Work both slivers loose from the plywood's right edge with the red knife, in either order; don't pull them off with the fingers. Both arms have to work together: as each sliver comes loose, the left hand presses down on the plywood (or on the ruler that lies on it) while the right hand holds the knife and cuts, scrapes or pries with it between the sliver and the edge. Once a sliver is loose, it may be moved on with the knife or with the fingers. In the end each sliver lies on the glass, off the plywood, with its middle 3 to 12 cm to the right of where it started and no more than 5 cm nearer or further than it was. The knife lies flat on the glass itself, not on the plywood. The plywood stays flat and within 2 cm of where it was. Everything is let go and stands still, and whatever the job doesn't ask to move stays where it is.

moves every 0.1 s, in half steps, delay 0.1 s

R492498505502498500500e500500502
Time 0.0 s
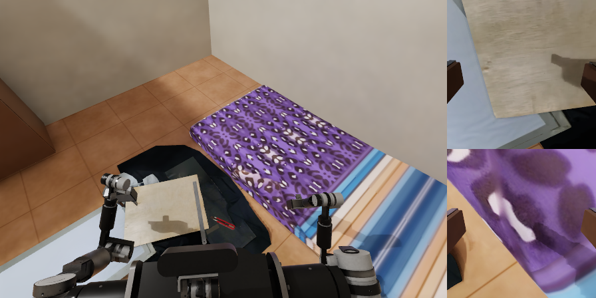C552 R597788372498595532600500506075e616778294 L358786375498600501600502508075e356765311

R469494520506490500500e499498510
R438488536512480501500e499496520
R405482546516472501500e500492530
R377478550520464503500e500490538
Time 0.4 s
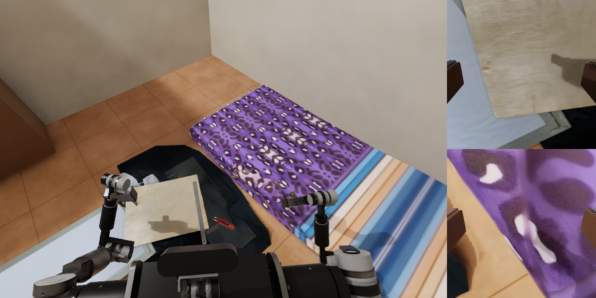C552 R587786378494592538599499517075e615777297 L358786375498600501600502508075e356765311

R355476547522458505500e501486544
R336480532522454505500e503482550
R327484515520452505500e503480552
R326490495518452507500e502476556
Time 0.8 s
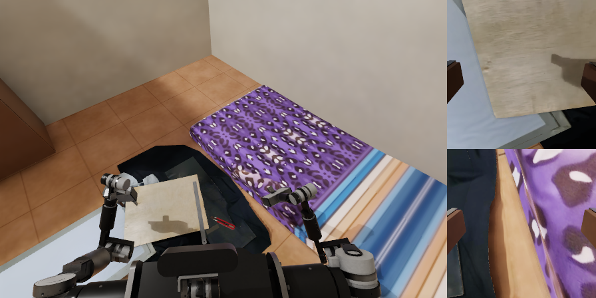C552 R553781386476585548588498547075e616774307 L358786375498600501600502508075e356765311

R331500477515452509500e507474555
R344512460510454507500e509470555
R365522447506458504500e506468557
R389530441502462504500e509468549
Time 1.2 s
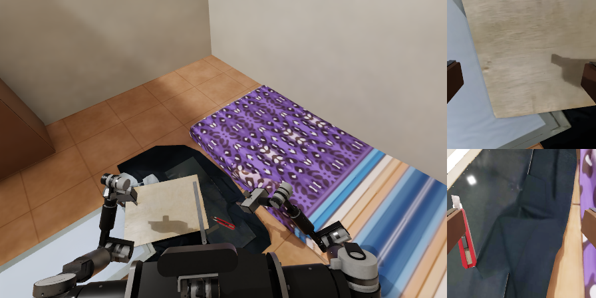C552 R518782380454578543566497575075e617769319 L358786375498600501600502508075e356765311

R414536440500468504500e509470543
R435536448498476502500e508472539
R455534455496482500500e506476532
R470526468498486500500e505482522
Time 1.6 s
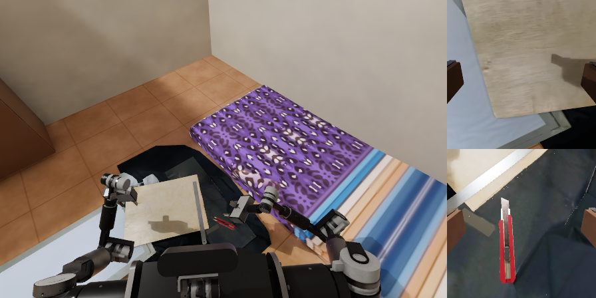C552 R500789368444576532548499588075e619763327 L358786375498600501600502508075e356765311

R485516483498492500500e505490512
R496506494e504496504
hold
hold
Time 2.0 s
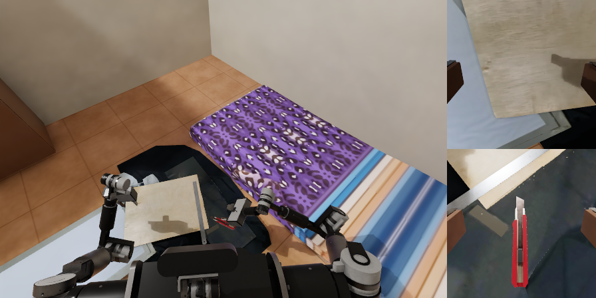C552 R497791365442577528544500590075e619761330 L358786375498600501600502508075e356765311

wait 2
R496504500500498502500e500504494
R484514497500496506500e497516480
R470526496499492512500e492530461
R460538495499490518500e489542445
R458548497501490520500e486548431
